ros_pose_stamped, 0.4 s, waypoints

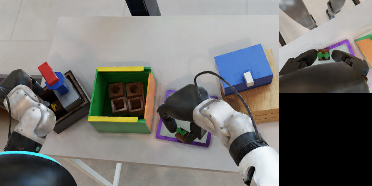R 279 -65 29, -40 18 -90, 51 86 -5, 29, tips -21 69 129, -21 102 123, -51 43 53. L 330 249 81, 14 -22 -96, 79 62 -3, 25, tips 20 64 126, 15 91 124, 47 33 51. Camera 1 -199 854, 40 25 -88, 12 -97 -23
right_pose: {position: {x: 0.2793, y: -0.0647, z: 0.0285}, orientation: {x: -0.261, y: -0.939, z: -0.035, w: 0.223}}
right_gripper: {position: 0.0288}
right_thumb: {thumb_x: -0.0205, thumb_y: 0.0685, thumb_z: 0.1293}
right_index: {index_x: -0.0211, index_y: 0.1025, index_z: 0.1231}
right_middle: {middle_x: -0.0507, middle_y: 0.0426, middle_z: 0.0533}
left_pose: {position: {x: 0.3297, y: 0.2488, z: 0.0806}, orientation: {x: 0.432, y: 0.892, z: -0.072, w: 0.112}}
left_gripper: {position: 0.0254}
left_thumb: {thumb_x: 0.0197, thumb_y: 0.0642, thumb_z: 0.1261}
left_index: {index_x: 0.0151, index_y: 0.0910, index_z: 0.1238}
left_middle: {middle_x: 0.0471, middle_y: 0.0332, middle_z: 0.0507}

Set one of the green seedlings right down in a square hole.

right_pose: {position: {x: 0.2777, y: -0.0647, z: 0.0268}, orientation: {x: -0.260, y: -0.946, z: -0.030, w: 0.191}}
right_gripper: {position: 0.0357}
right_thumb: {thumb_x: -0.0204, thumb_y: 0.0693, thumb_z: 0.1291}
left_pose: {position: {x: 0.3266, y: 0.2573, z: 0.0994}, orientation: {x: 0.430, y: 0.893, z: -0.067, w: 0.115}}
left_gripper: {position: 0.0316}
left_thumb: {thumb_x: 0.0196, thumb_y: 0.0650, thumb_z: 0.1259}
left_index: {index_x: 0.0153, index_y: 0.0916, index_z: 0.1240}
